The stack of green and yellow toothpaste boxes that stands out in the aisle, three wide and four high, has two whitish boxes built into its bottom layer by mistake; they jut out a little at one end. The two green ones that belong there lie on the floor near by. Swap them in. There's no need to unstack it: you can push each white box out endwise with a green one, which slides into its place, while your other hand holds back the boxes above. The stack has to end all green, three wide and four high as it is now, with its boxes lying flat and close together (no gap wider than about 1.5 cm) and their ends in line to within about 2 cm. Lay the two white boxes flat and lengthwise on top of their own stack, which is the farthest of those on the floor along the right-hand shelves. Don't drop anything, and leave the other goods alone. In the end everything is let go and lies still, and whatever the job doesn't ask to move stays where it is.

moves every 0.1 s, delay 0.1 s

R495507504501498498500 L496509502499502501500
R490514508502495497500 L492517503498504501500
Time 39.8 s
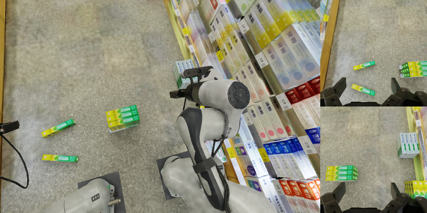C570 R547666324485589543596503527088e571616176 L377665279490589545597499525088e465605160

R483525514502491497492 L487530506498507501500
R477533518502488498492 L482539508497510501500
R474536520502487499493 L481543511497512501500
R473538521501487500494 L480545512497512501495
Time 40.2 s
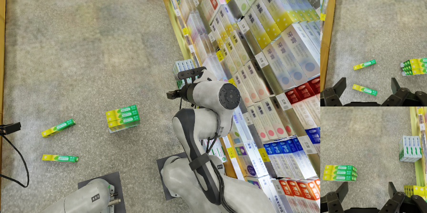C570 R543673327484588544594500535080e572613180 L373673279492590544598499519088e461602163

R473539521501486501494 L480545513497513501495
R473539521501486501494 L480545513497513501500
R480528516500490501500 L486532510498510501500
R480529515500490502494 L485530510499509501500
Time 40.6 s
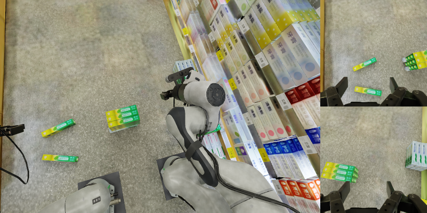C570 R536684333478588543588499547074e576605190 L368687282497591541600499508083e451596170

R480530516501489502494 L484530511499510501500
R477534517501487503495 L482535513500512500500
R481528513501490502500 L485526512500509500500
R481531513500490502495 L483530512500509500500
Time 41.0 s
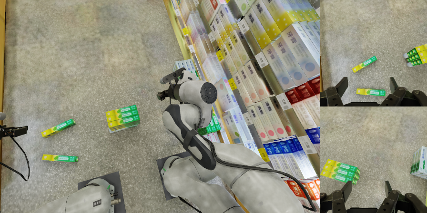C570 R530693336473587541583499556068e579599202 L365698283501592540600500499083e443594177

R481533515501489502494 L482532513500510501500
R479537516501487502494 L480537513500512501500
R484529514501490502500 L483529511499509501500
R485532514500490501494 L482531511499509502500
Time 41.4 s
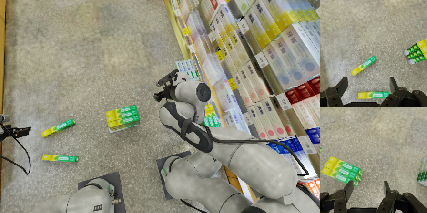C570 R525703339467586538575500566062e581594217 L362708285505591540599499490083e435592186

R484533516501489501494 L481532512499510502500
R482537517502487501494 L480538512500512502500
R487529515501491500500 L482530509499509502500
R488532515501491500494 L481530506497508503494
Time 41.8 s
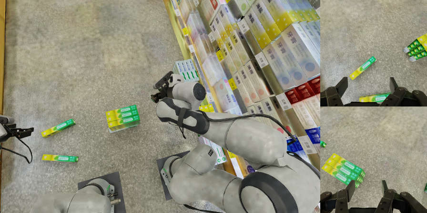C570 R521714341460585534567501574056e583592234 L359719287511591541598498480083e429591199

R492519513501494499494 L483519507498506504494
R490525513502492500495 L482525508498509503494
R487531513502489501500 L481532508498511503500
R489526511502491501500 L482528506497510503500
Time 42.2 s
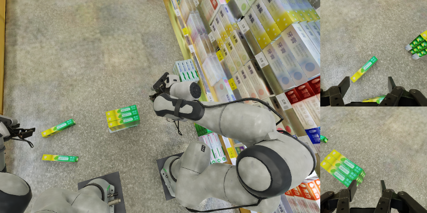C570 R518722344458585531560501580050e584593248 L356726289512590542597499475077e430592220

R488531510501490502495 L480537504496510503500
R486534510502489502495 L482541505497511501500
R483538510502487504495 L482544507500512500500
R482527507501490505500 L485532506501509499500
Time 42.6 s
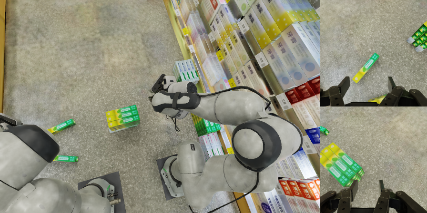C570 R517733346457586527551498586045e585597262 L352737290514592537594500465077e432599243

R479529505500489507494 L485533507502510499500
R480533506501488508494 L485534510503511499500
R480540508501486507494 L485539512504512499500
R482532507501490507500 L487531509503509499500
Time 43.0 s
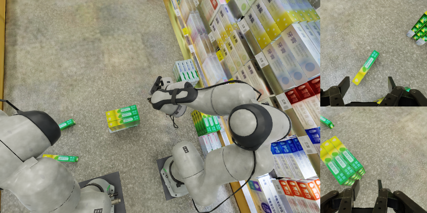C570 R515743347454586522540499591039e587604274 L349748291518592536590499456077e426608254

R480535506501489507495 L486535508503509499500
R481538506501488507495 L486537509503511499500
R482544507502486506495 L486542511504512499500
R484535507501490506500 L488532509503509499500
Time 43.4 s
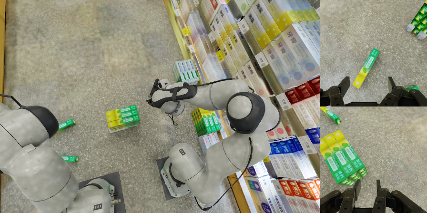C570 R512754348449585516529500596034e592613284 L346759292522591535585499448077e419616261

R484537505500489506495 L487535509504509499495
R485540504500488506495 L487537510504511498495
R486546503500486506495 L487541511505512498500
R487536504500489505500 L488532509504509498500
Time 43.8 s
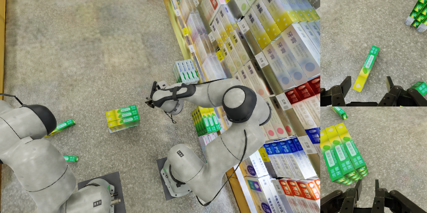C570 R511765348445583510518500598029e594623293 L343770293527590533580499439072e412626265

R487539503500489505495 L487535508504509498500
R487542502500487505495 L488537510504511498500
R488547501500485505495 L487542511505512498500
R489537502500489504500 L490533509504510498500e472532496
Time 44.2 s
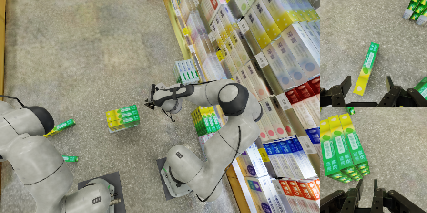C570 R509776348443582503506500600024e596634299 L340780294531589532574499432072e405636267

R489540502500489504495 L489536508504510498500e470535493
R489542500500488504495 L489537507504511497500
R490547499500486504495 L486540507504513497500
R491537500500489504500 L489531505503511498500
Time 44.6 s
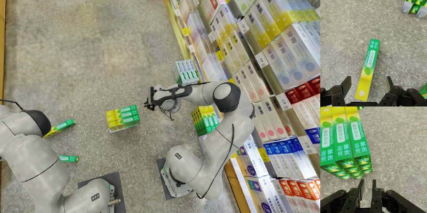C570 R509787347441581496494500600019e596644304 L338792296536588532567500426072e398647267

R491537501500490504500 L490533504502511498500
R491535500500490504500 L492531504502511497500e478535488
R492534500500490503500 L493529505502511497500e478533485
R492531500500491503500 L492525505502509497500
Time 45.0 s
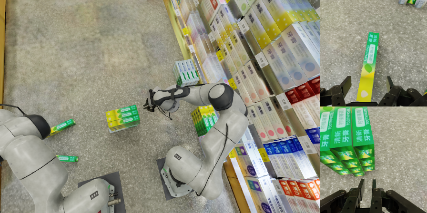C570 R508797347440580490484500599019e596654307 L336802297540587529560500420072e392657265

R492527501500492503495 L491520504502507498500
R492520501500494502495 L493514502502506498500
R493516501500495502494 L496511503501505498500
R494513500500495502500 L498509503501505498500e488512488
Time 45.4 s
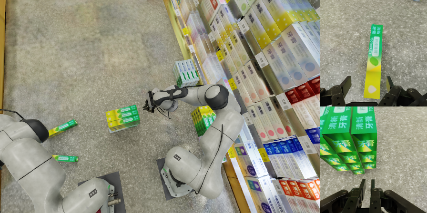C570 R507805347440579486477500597014e595661308 L333809298542586529556500417072e388665262

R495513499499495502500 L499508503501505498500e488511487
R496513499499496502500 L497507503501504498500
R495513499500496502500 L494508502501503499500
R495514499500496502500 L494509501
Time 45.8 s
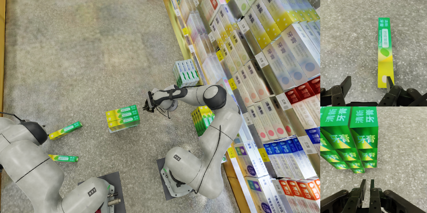C570 R507807347440578483474501597012e595664309 L333811298545585527552500415072e385668260

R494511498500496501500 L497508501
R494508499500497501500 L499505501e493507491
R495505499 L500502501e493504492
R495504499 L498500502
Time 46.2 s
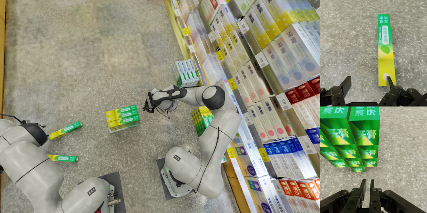C570 R507810347440578482472500596012e594666309 L333814298545585527550501414072e384670259

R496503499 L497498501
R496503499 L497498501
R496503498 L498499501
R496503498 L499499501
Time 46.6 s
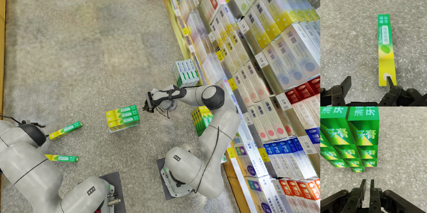C570 R507810347440578482472500596012e594666310 L333814299545585527550501414072e384671258

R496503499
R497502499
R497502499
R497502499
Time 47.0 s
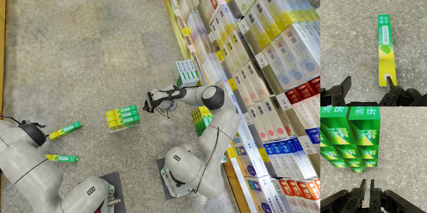C570 R506810347440578482471500596012e594666310 L333814299545585527550501413072e384671258

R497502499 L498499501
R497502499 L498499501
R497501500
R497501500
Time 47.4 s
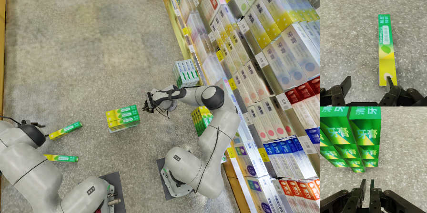C570 R506810346440578481471500596012e594667310 L332813299546585527550500414072e383671257

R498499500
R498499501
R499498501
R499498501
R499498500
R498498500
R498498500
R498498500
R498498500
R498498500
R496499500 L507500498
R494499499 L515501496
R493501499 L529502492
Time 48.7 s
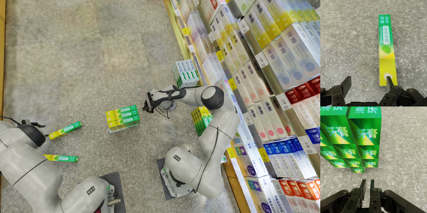C570 R506811346440578481470500595012e594668310 L333814299546585527551500414072e383671257

R492502498 L542502487500501500500
R494502499 L539498488e502468500
R493502500 L538502491e500474498
R493503501 L535507493
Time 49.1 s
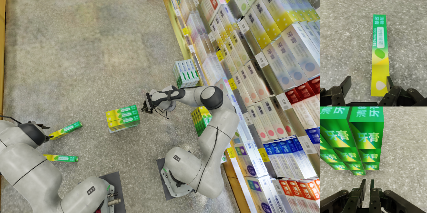C570 R504811345440577480469500595012e593668310 L340818297546585526551499414072e384669258

R492503501 L528514493
R491504501 L521521493
R490504502 L513522493e491511489
R490505502 L508522494e490514486
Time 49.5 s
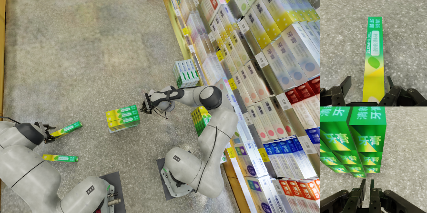C570 R502812344440577479468501595012e592669310 L347823297546585526551499414072e383669257

R489505503501503500500 L504515495502501500484
R490505502501503499500 L500509496501500499484
R490505502500503499500 L499505497501501500460
R490504502500503499500 L500503498500501500460e494502491
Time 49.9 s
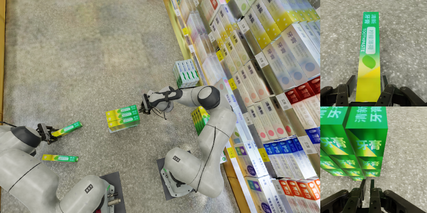C570 R499813343440577479468500595012e591670311 L348827296546585527550500414055e381671254

R491504503501503499500 L502494499500501500460e493492490
R491504503501503499500 L503485500500500500461
R492504503501503499500 L515477503500501501462
R492504503501503499500 L529470507498504502462
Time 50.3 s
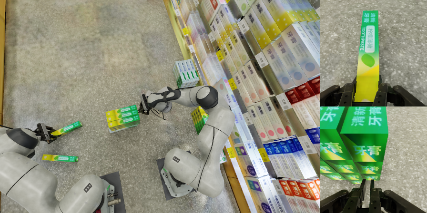C570 R497814343440577479468500595012e589672312 L347827297545585526549501413038e379671252

R494503503501504499500 L536468507498505501462e504455502
R496502504500504499500 L547470507497507502490e507453504
R498502504500503499500 L552474506496507502490
R498501504500503499500 L555477504496507502490
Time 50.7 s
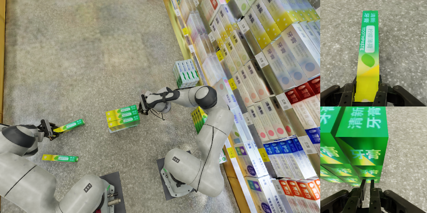C570 R495815343440577480468500595012e588672312 L354822303543587524545502411038e380665253

R498501503 L557480502496508503490
R498501503 L557481502495508504490e514465509
R499501503 L556482502495509504490e514467508
R499501503 L541482497496506502490
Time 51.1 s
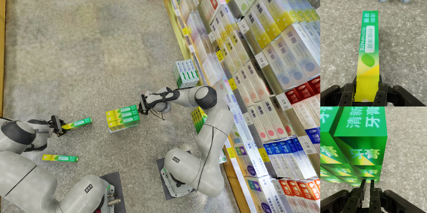C570 R495815343440577480468500595012e588673312 L368820308541589519538502408038e384659256

R499500503 L536484494496505502490
R499500503 L531486491496504503490
R499500503 L532487492496504504490e511478505
R499500503 L532488493496504503490e510479505
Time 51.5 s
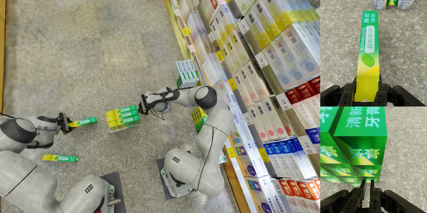C570 R495815343440577480468500595012e588673312 L376818312539591516534503406038e386656258

R499500503 L529488493496504502490
R499500503 L524488490496503502490
R499500502 L519490488496502503490
L517492488496501503490
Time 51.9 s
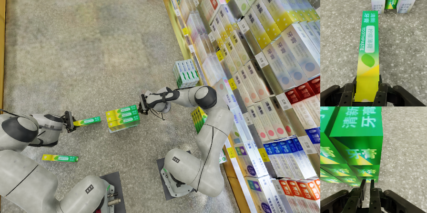C570 R495815344440577481470501595012e588673312 L383818314537592514531503405038e387654260

L517493488496501503490
L517494488496501503490
L516495488496501503490
L514494487496501503490
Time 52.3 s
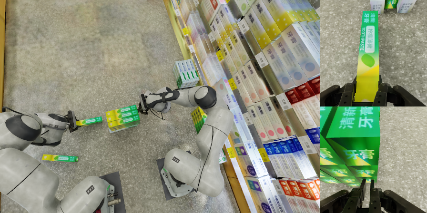C570 R495815344440578481471501596012e588673312 L385819315534593513530503405038e389654262

L511493487496500502490
L508493486496500501490e504487500
L507492485496500500490e503487499
L506492484497500500490
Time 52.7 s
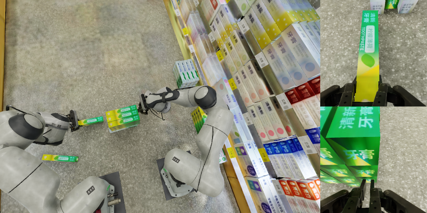C570 R495815344440578481471500596012e588673312 L387819315532594512530502405038e391654263

L506492484
L506493484
L506492484
L506492484
L506492484
L506492484
L506492484
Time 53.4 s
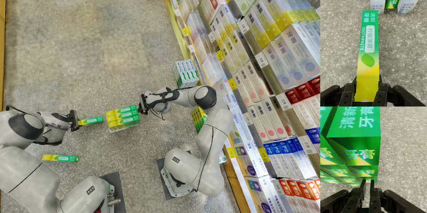C570 R495815344440578481471500596012e588673312 L387819315532594512530502405038e391654263

L507493485
L506494488
L505495492
L503497495
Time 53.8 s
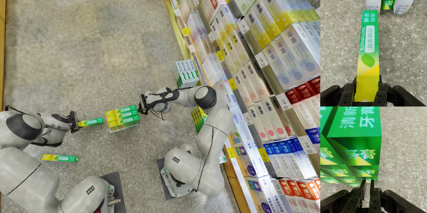C570 R495815344440578481471501596012e588673312 L388818312532594511530501405038e391652262

L503498497
L502499497
L502500497
L502500498
L502500498
L502500498
L502500498
L502500498
L502500498
L502500498
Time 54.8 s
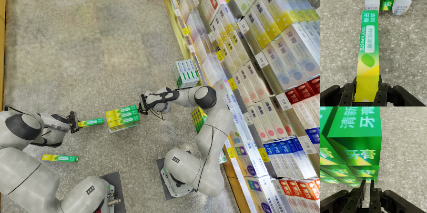C570 R495815344440578481471501596012e588673312 L388817312532594511530501405038e391651262

hold
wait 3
L504502500499500501490
L508506501
L513506503
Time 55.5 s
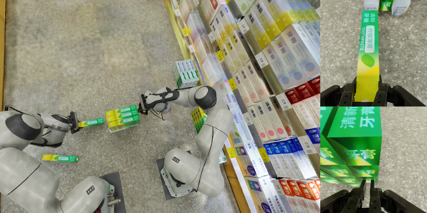C570 R495815344440578481471501596012e588673312 L389817311533594510530500405038e391651262

L516506505
L518505507
L518504508
L519503508
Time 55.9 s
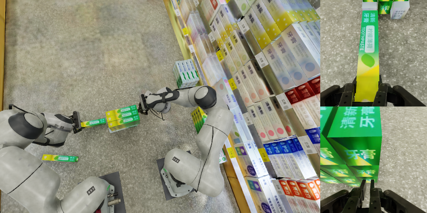C570 R495815344440578481471501596012e588673312 L393818312532594509529499404038e392651264

L519503508
L519502507
L524501508
L529501510
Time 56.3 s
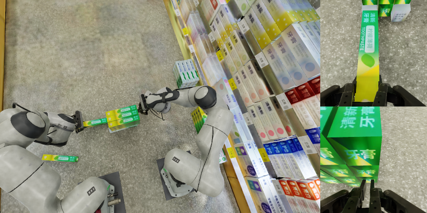C570 R495815344440578481471501596012e588673312 L395818313531595509529500404038e394651265

L533502511
L532502510
L531503509
L529504508
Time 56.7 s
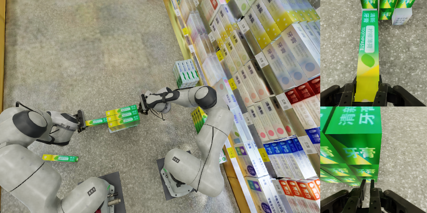C570 R495815344440578481471501596012e588673312 L398817314530595509529500404038e395651266

L528505508500499496490
L527505507500499496490
L528506508501499495490
L530508509501499494490
